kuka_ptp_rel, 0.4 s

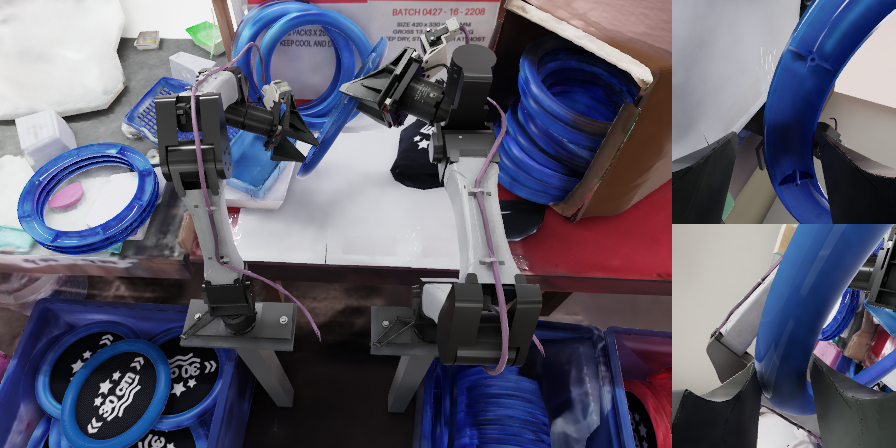R joints 1 55 56 -2 -56 65, 254 -27 386, 54 84 -1, 33 -23 -92, 35. L joints 6 112 85 -65 63 6, 337 72 160, 7 -89 -45, -4 -45 89, 61. Camera -308 -41 867, 54 5 -84, 5 -100 -3

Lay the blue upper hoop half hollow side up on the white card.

R: GRIP(0.0)
L: PTP_REL {A1 -1.10, A2 -1.10, A3 -2.53, A4 3.68, A5 -0.25, A6 -2.36}
L: GRIP(56.2)
